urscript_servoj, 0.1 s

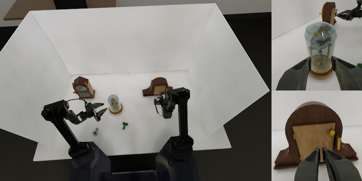R joints 10 36 55 11 -82 -1, 421 -250 97, 99 0 -17, 0 -100 0, 3. L joints 18 20 60 77 -74 -9, 313 193 132, 54 -80 -26, -83 -55 -2, 39. Camera -163 -31 1092, 53 -1 -85, -6 -100 -2
servoj([0.1798, 0.6268, 0.9549, 0.1905, -1.4236, -0.0106]) # right
rq_move(244) # right
servoj([0.3181, 0.3536, 1.0420, 1.3424, -1.2859, -0.1517]) # left
rq_move(106) # left

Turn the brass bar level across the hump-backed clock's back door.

servoj([0.0190, 0.7169, 0.9305, -0.0069, -1.5681, -0.0492]) # right
rq_move(186) # right
